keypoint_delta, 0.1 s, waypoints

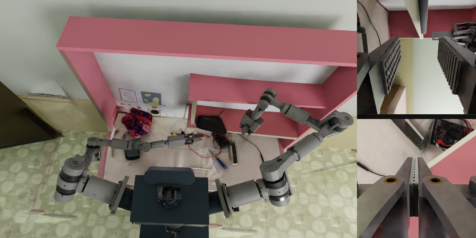R 388 1177 531, 0 100 2, -72 -1 70, 0. L 135 1220 518, 98 7 20, 7 -100 0, 36. Camera 1438, 0 89 47, 100 0 0

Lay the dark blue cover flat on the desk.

R514500502500500500500500500 L529499494490487532494497532
